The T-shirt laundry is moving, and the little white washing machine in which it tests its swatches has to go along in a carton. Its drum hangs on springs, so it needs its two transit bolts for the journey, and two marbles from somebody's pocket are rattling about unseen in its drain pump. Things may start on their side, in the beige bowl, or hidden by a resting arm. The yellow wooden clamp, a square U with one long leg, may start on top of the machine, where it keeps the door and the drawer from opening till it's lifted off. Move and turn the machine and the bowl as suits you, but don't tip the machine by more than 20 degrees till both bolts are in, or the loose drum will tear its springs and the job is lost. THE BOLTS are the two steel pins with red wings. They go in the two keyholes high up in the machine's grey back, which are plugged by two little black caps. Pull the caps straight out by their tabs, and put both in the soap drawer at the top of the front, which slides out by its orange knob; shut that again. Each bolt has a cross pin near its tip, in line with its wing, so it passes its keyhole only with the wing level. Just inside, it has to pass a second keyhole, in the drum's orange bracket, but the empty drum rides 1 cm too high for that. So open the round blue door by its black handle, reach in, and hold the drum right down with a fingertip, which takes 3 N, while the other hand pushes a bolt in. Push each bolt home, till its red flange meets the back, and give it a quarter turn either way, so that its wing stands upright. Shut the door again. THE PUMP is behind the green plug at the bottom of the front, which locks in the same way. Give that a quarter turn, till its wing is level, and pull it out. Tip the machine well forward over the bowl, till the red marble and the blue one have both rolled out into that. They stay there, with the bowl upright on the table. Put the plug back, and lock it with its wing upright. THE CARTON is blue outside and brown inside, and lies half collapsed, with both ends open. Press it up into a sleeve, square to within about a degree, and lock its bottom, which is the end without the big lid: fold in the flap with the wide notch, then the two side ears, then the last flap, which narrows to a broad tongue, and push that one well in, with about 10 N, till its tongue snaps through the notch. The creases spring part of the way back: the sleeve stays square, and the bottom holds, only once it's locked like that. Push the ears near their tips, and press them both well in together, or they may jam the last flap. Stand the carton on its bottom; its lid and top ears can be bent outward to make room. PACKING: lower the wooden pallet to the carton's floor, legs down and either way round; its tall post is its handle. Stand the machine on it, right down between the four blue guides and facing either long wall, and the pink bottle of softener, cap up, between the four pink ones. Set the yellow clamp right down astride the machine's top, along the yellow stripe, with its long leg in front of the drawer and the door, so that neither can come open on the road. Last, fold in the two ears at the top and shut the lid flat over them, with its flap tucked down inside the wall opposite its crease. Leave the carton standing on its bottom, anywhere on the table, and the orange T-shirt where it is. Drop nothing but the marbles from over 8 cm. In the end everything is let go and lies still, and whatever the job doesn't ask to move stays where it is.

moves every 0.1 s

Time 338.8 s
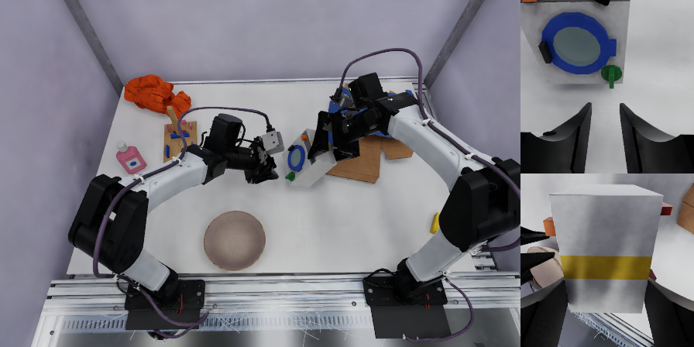C559 R535676369448582522585550516070 L507682360587547515517501401029

L503513498498499503500
L503513498498499503500
L502511498498499503500
L501508500
L499505501
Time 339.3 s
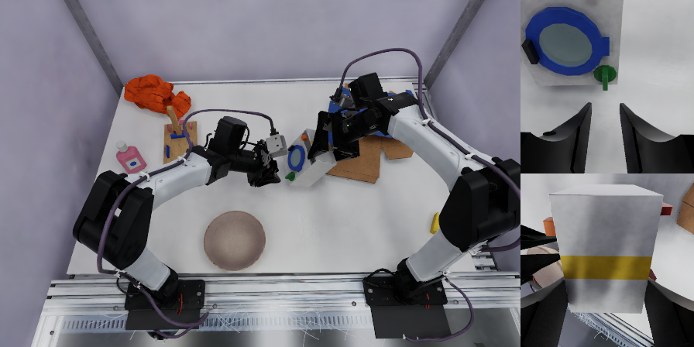C559 R535676369448582522585550516070 L509685359587548513515498401029

L499504502
L499504502500497502500
L499504502500497502500
L499504502
L499503501
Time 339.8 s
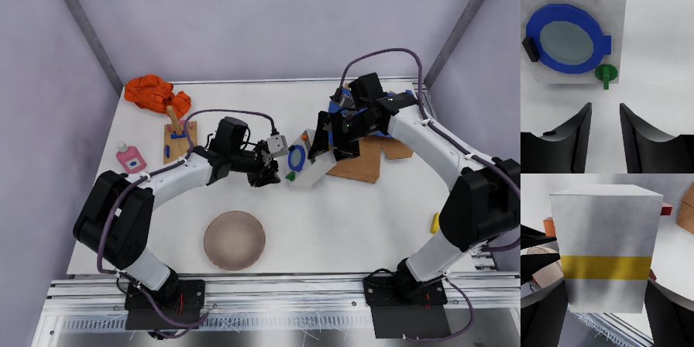C559 R535676369448582523585550516070 L509686359586550514517499402029

L499502501
hold
hold
L500502499
L500502498
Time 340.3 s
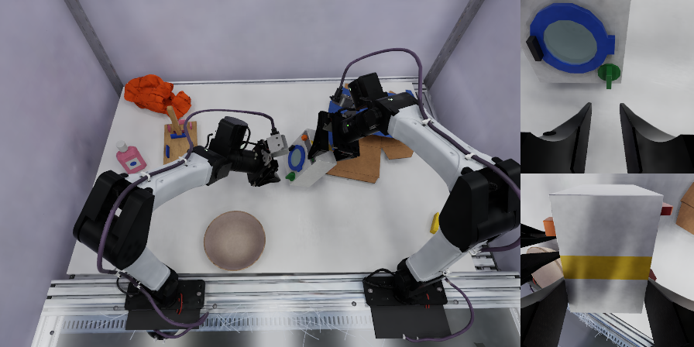C559 R535676369448582523585550516070 L509686360585550515518499402029

L499502498
L499502498
L499502498
L499502498
L499502498
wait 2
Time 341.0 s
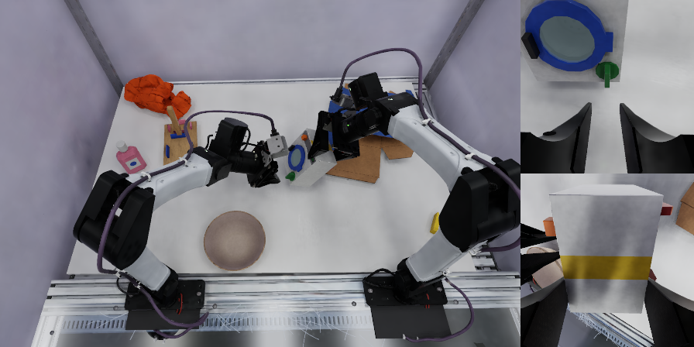C559 R535676369448582523585550516070 L508686359585550515518499402029

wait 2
L508498503502501498500
L514497505503501497500
L515497506503501496500
L515500505502501497500
L513500506
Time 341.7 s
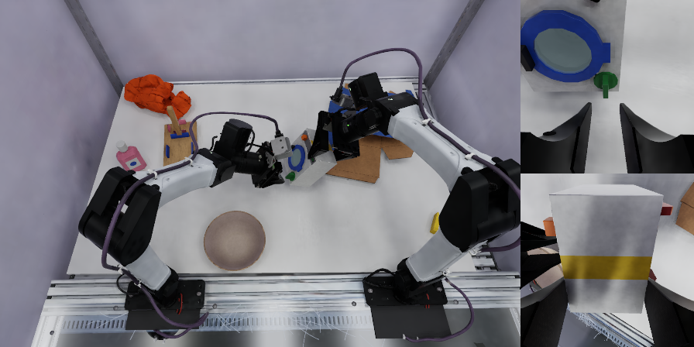C559 R535676369448582523585550516070 L512688360586548514517499401029

L513501506
L512501506
L511501506501499500500
L509500506
L509500506500498501500
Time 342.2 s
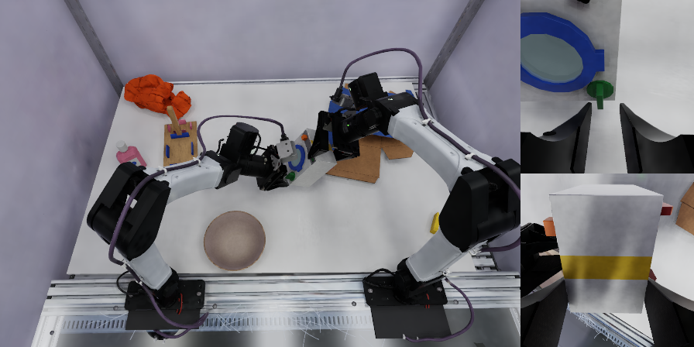C559 R535676369448582523585550516070 L515691359586549512515498401029

L508497507
L506495508
L505492509503499499500
L505490509503499498500
L505490509503499498500
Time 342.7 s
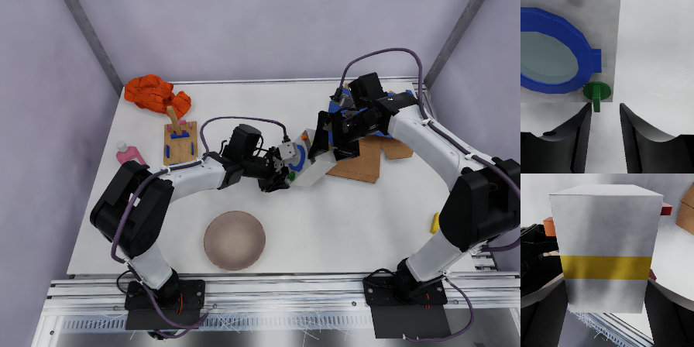C559 R535676369448582523585550516070 L516692358586550512516497401029

L505490509503499498500
L504491508503499499500
L503494506
L501498503
hold
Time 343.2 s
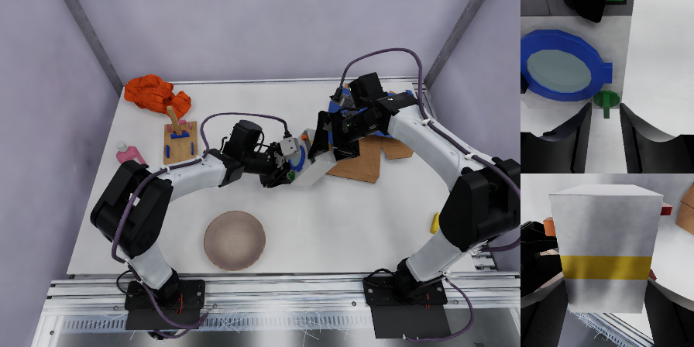C559 R535676369448582523585550516070 L517690361586549514517499401029

hold
hold
hold
hold
L500501499500500500487
L500501499499500500487
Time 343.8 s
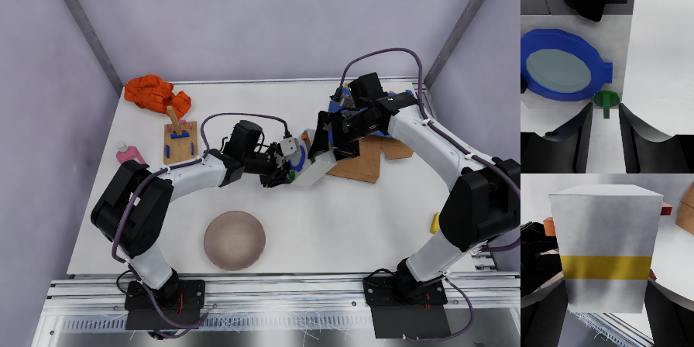C559 R535676369448582523585550516070 L517690361586549514517499401023

L500501499500500500490
hold
hold
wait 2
L499501500500500500490
L499501499499500500490
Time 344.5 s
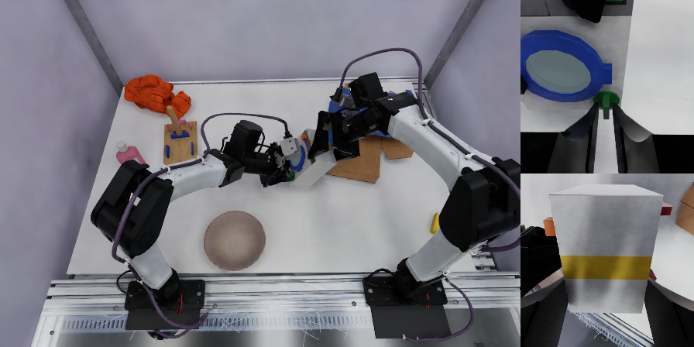C559 R535676369448582523585550516070 L517690361586549515517500401010

L499501499499500500493
hold
hold
hold
L499501499499500500494
L499501499500500500494
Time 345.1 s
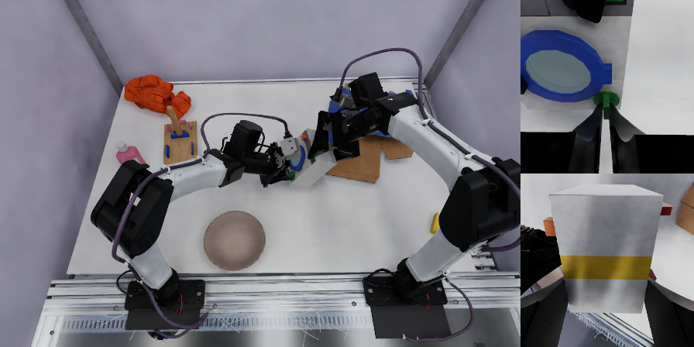C559 R535676369448582523585550516070 L517690361586549515517499401006

L500501499500500500495
hold
hold
hold
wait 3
L499501499492496499495
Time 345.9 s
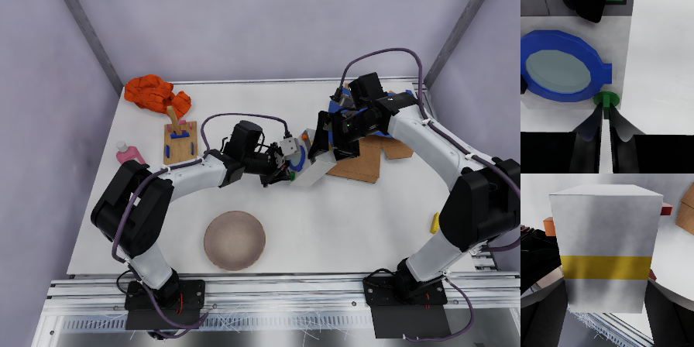C559 R535676369448582523585549516070 L517690361586548515517499402006

L499501499485492498495
L499501499479489497495
L501501498475487497495
L501500499473486496495
L500500498472486496495
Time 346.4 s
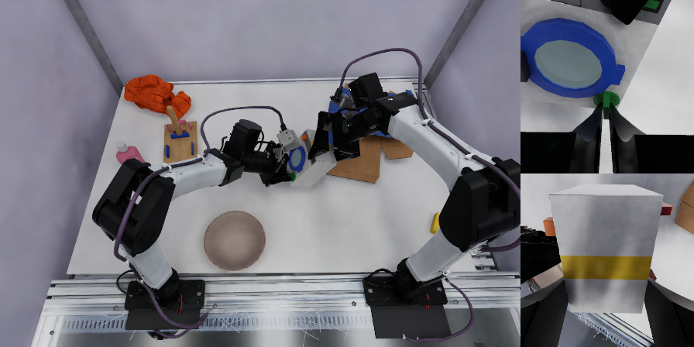C559 R535676369448583522586549516070 L517690361586548516530479407006

L500500498471486496495
L500500498471486496495
R499499501 L500500498470486496495
R499499501 L500500498470486496495
L500500498470486496495
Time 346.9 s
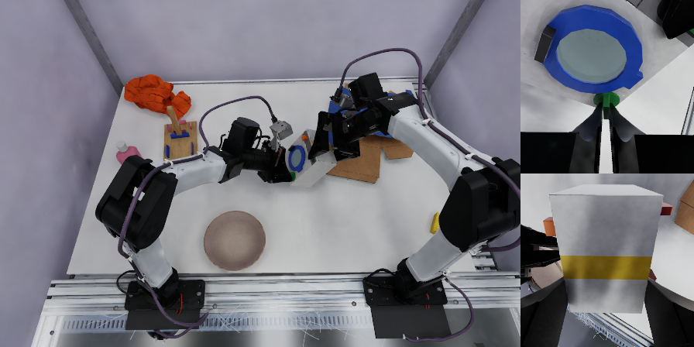C559 R535676369448583522586549516070 L517690361586548518543451424006

L500500498470486496495
L500500498471486496495
L500500498471486496495
L500500498471486496495
L500500498471486496495
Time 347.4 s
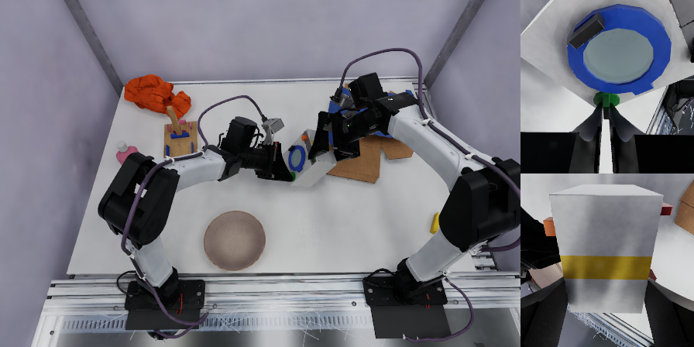C559 R535676369448583522586549516070 L518690361585549519551429452006

L500500498471487496495
L500500497471487495495
L501500497471487495495
L501500497471486495495
L501500497471486495495
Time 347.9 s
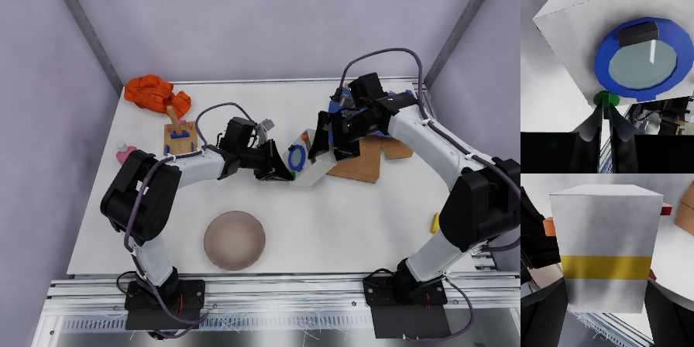C559 R535676369448582523586549516070 L517689361585550519553416485006

L501500496471487495495
L501500496479491496495
L501500496486495497495
L501500496492499498495
L501500496495500498495
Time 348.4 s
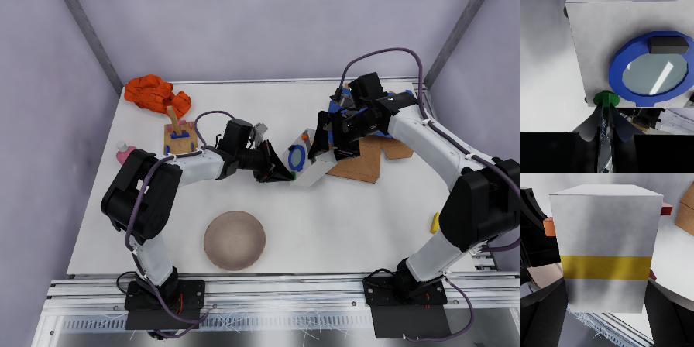C559 R535676369448582523586549517070 L517689362584551519550414508005

L500500496497501499495
L498499496498502499495
L496498496
L494497495
L493497494
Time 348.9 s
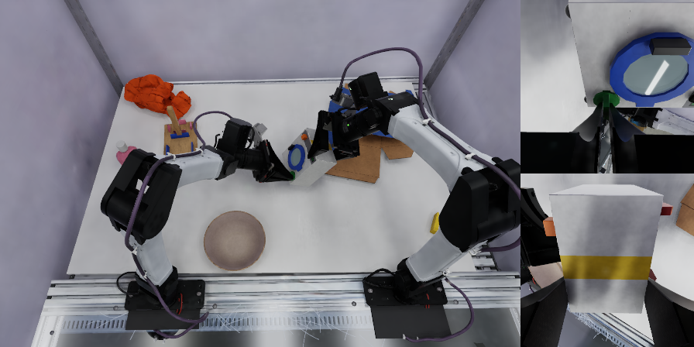C559 R535676369448582523585550517070 L517689362585550519549413509005

L491497493498502500495
L488496492
L485495491498502502495
R502501501 L484495491498501503495
R503502501 L482491493500501503495
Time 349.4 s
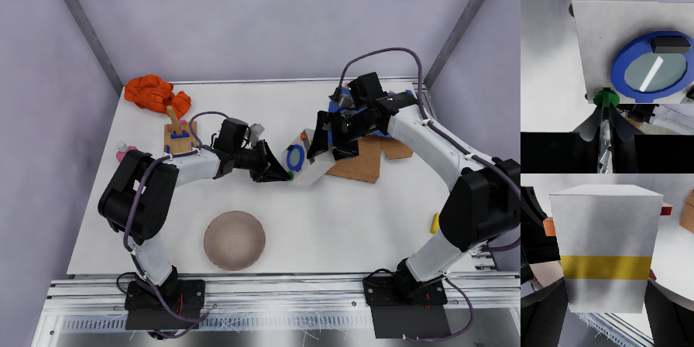C559 R534675369447582522585551517070 L515688361585549517548413511005

R503502501 L481489494501501502495
R503502501 L484490494
R503502500 L489490496503502500495
R503503498 L494489497505502500495
R502503497 L496488498505502500495
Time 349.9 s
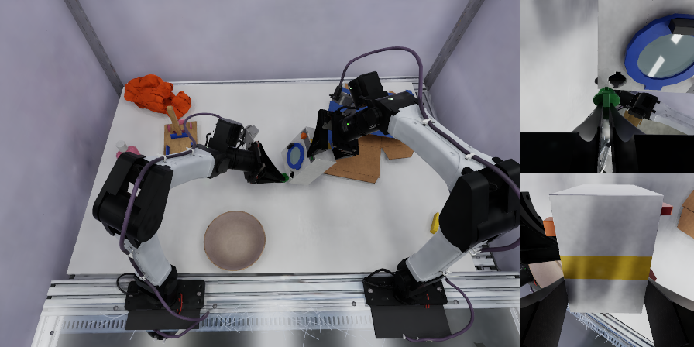C559 R534675370447581524585550517070 L511688360584551516549414514006

R502502497 L496488499505502500495
R501502497 L496488499505501500495
R501502497 L497488500505501499495
R501502497 L498492501504501499495
R501502497 L499498501
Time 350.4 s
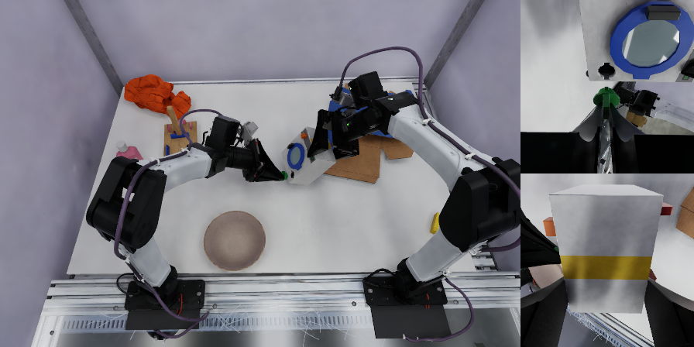C559 R534675370448582524585550517070 L510684359585550517549413509006

R501502497 L500503500
R501501498 L500503500
L501502500
L501502500
L501502501
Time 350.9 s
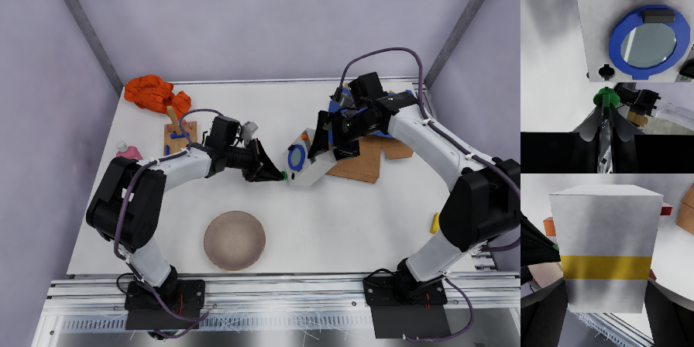C559 R535676369448582523585550516070 L510685359585550517549413508006

L501502501
L501502501
L501502501
L501502501
L487496499500497500495
L473490498500494500495
L461484496501492500495
L454478495503489499495
L455474494506487498495
L458478493505486499495
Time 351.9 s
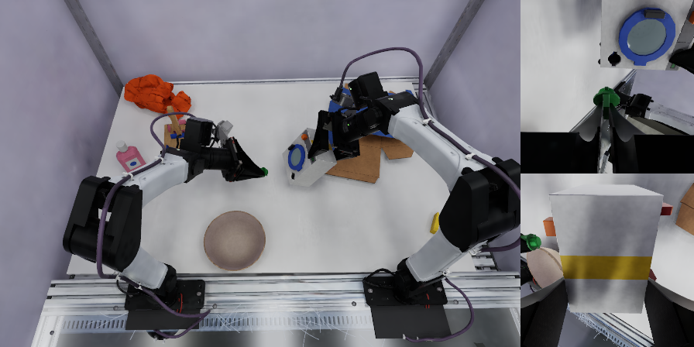C559 R535676369448582523585550516070 L495680360582549529547413514006

L458483493504485499495
L458485496503484500495
L459487497502483500495
L470491497501487500495
L476493497501489500495
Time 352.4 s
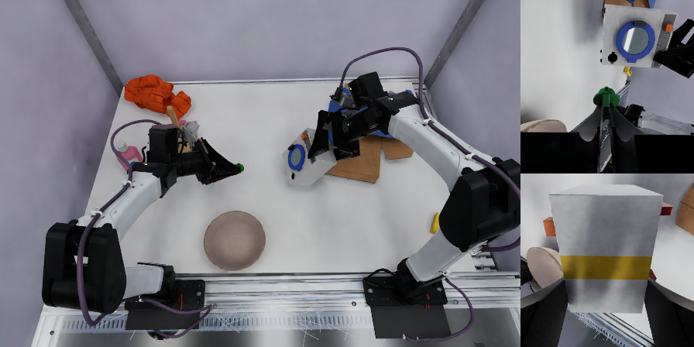C559 R535676369448582523585550516070 L481673359576545546543411516006

L479497497500490501495
L479498497499490501495
L480497497499491501495
L484497498500492501495
L486500498499493501495
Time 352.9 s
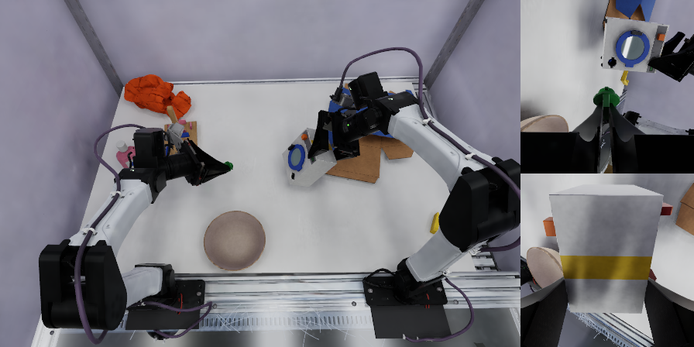C559 R535676369448582523585550516070 L474671358572545553541411519006

L488501497499493501495
L488500498499493501495
L488500498500494501495
L489500499500494500495
L492501499499495500495
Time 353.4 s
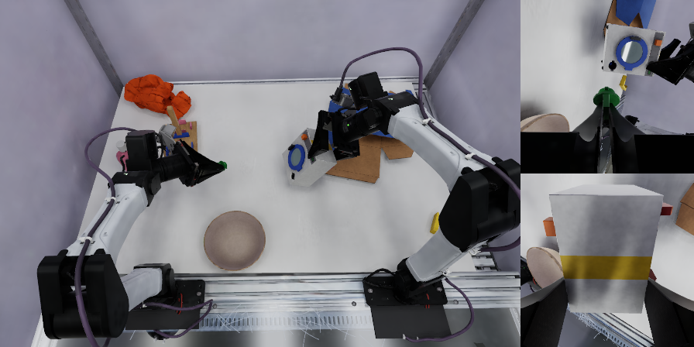C559 R535676369448582523585550516070 L470670358569544557540411521006

L495502498499496500495
L498501498
L498501498
L498501498
L498501498
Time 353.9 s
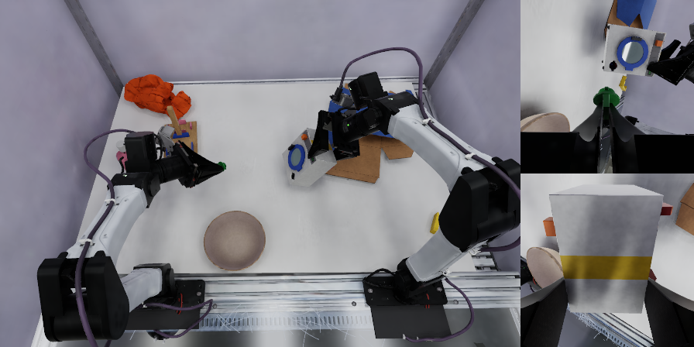C559 R535676369448582523585550516070 L470670358569544558540411521006

L498501499
L498501501
L498502502
L498502502
hold
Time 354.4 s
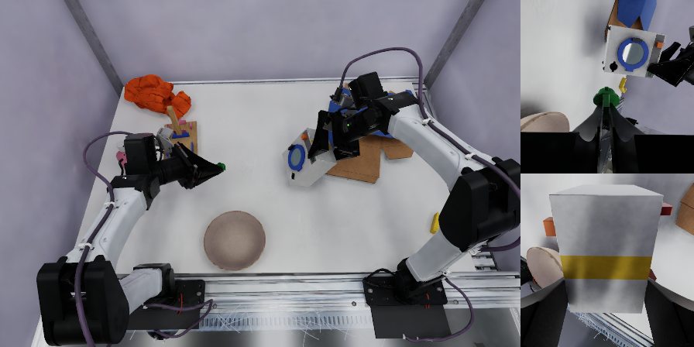C559 R535676369448582523585550516070 L469670357567545559540411523006

hold
hold
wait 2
R499486482494495497490
R499471465488490493490
R483463462494485492490
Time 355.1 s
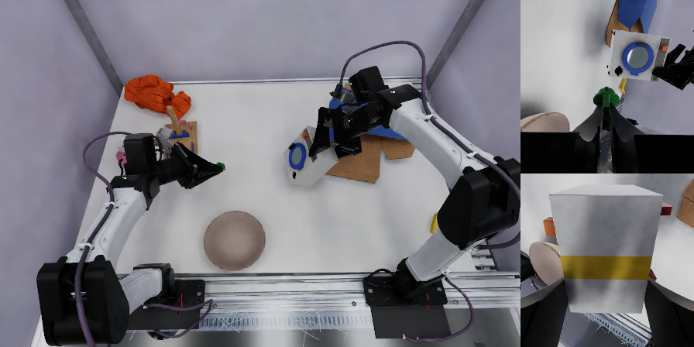C559 R534670368449584520586548518070 L469670357567545559540411523006

R469465463500482493490
R462483460502481493490
R464496462502483492490
R474503471502487492490
R476505474502489492490
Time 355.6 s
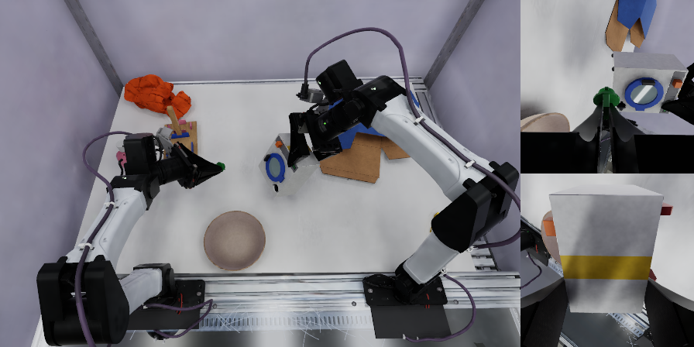C559 R518661355448584511580545539070 L469670358567545559540411523006

R475505474503489492490
R475504474503489493490
R473504471503488493490
R473504470503489493490
R475504473503490493490
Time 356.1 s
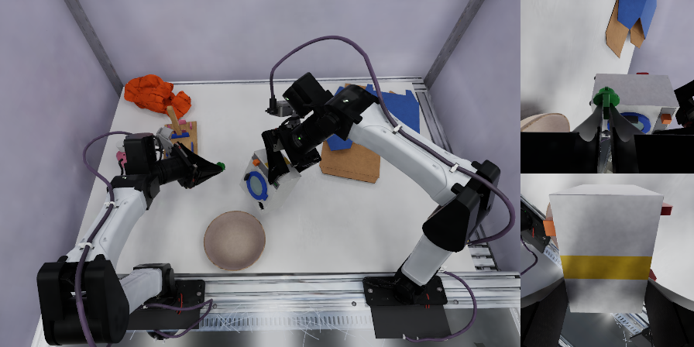C559 R506661344450586505574540555070 L469670358567545559540411523006

R474507472504488492490
R474509472505487492490
R479510477505489492490
R483514478508486490490
R487515481511484487490
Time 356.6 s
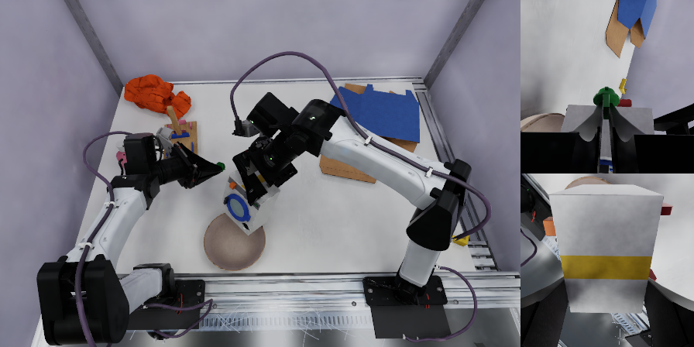C559 R494663333454589500565534569070 L469670358567545559540411523006

R492515486514484484490
R497515488516484482490
R501510495518487482490
R504505500520489482490
R501502503522490484490
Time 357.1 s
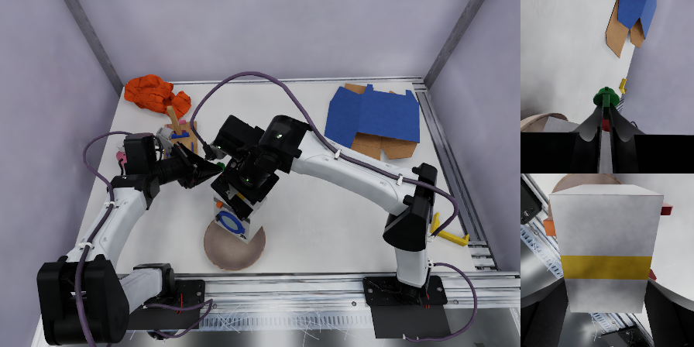C559 R488667328465593507553514584070 L469670358567545559540411523006

R498501503524490486490
R500504500524489486490
R503505499524489485490
R504505500524490485490
R505504502525490485490
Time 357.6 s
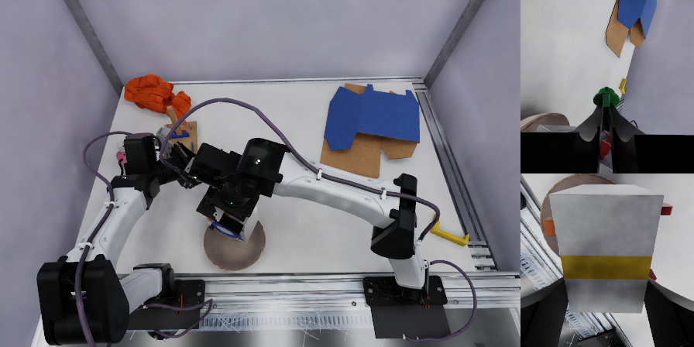C559 R483668323471594521539492592070 L469670358567545559540411523006

R503502503527491488490
R501500503528491489490
R500499503529491491490
R499502504530491492490
R504504505531492491490
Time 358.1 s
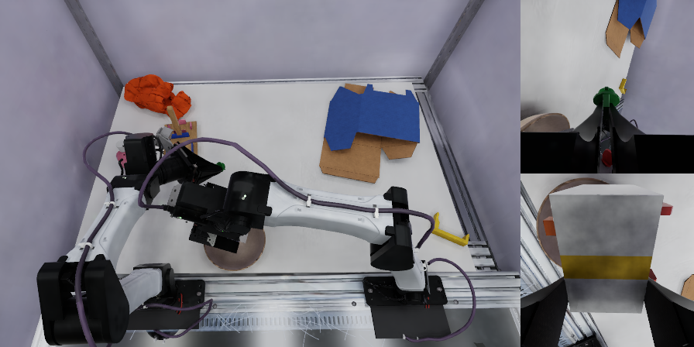C559 R480670318473590535524471593070 L469670358567545559540411523006

R508501505532494491490
R510495505531496493490
R511489506528498495490
R511485508525500496490
R512483510523501497490
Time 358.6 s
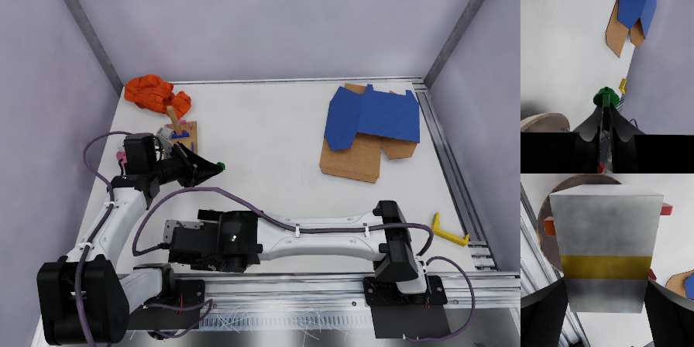C559 R479675312475584547512454588070 L469670358567545559540411523006

R513483514521502498490
R513486513518502498490
R514488511515502497490
R513487510513502498490
R512488508512501498490
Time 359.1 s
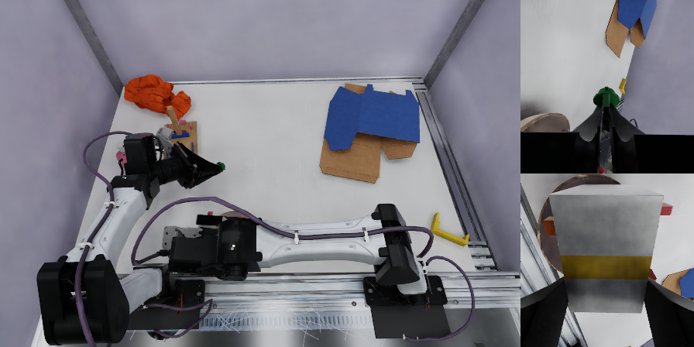C559 R479676311475583550511451587070 L469670358567545559540411523006

R512488509512502498490
R512488510512502498490
R512488510512502498490
R512488510512502498490
R512488510512502498490
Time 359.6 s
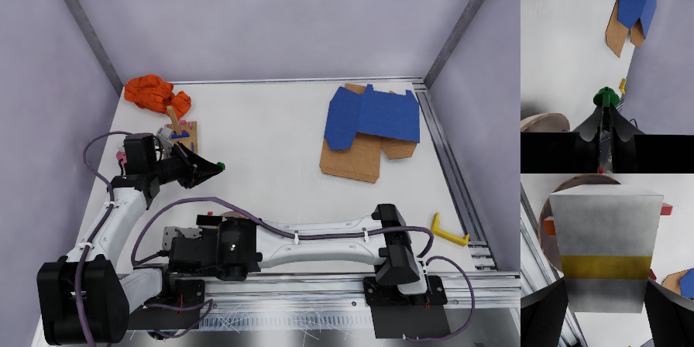C559 R479676311475583550511451587070 L469670358567545559540411523006

R512487510512502498490
R512487511512502498490
R511486512512502499490
R510485514511503500490
R508485514509503500490
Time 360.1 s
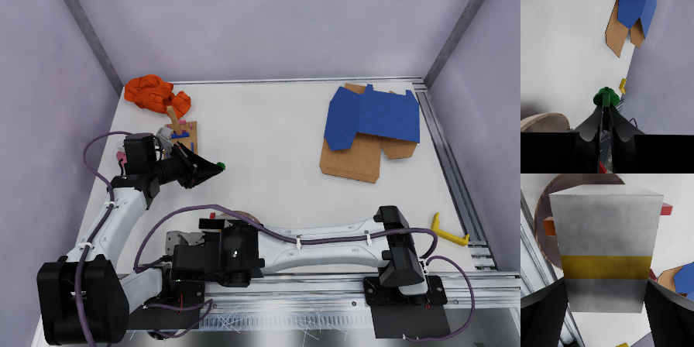C559 R481675311476581554510446584070 L469670358567545559540411523006

R504488512507503500490
R503494509505502499490
R502498506503501499490
R500500503
hold
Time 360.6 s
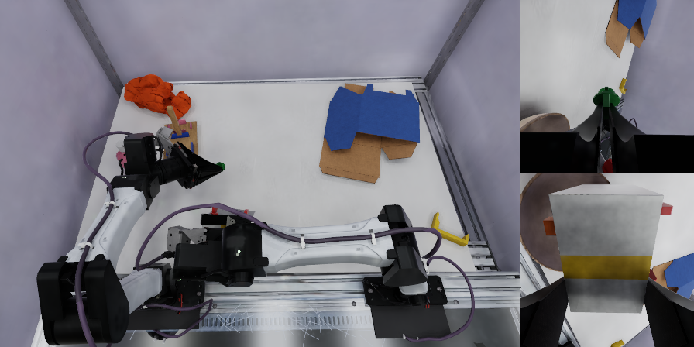C559 R482672313477577559511442581070 L469670358567545559540411523006

R498501500
R498501500
R498501500
R498501499
R498501499
R498501499
R498501499
R498501499
R498501499
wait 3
R499502500
R499502500
R499502500
R499502499
R499502499
R499502499
R499502499
R502504498492501500490
R504505497483502500490
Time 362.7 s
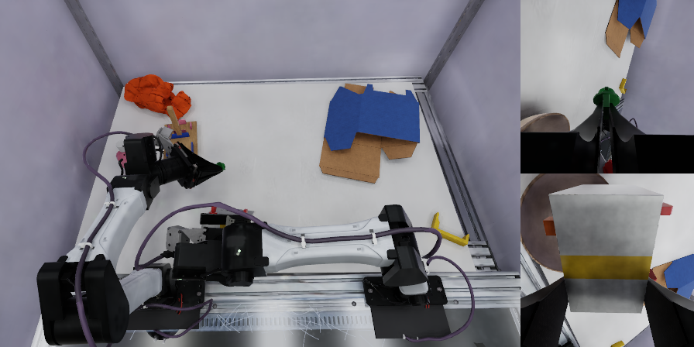C559 R482672313476578557511443582070 L469670358567545559540411523006

R505502503478506502490
R507497511475509503490
R508496513474511503490
R508499510472512504490
R509502504472512505490
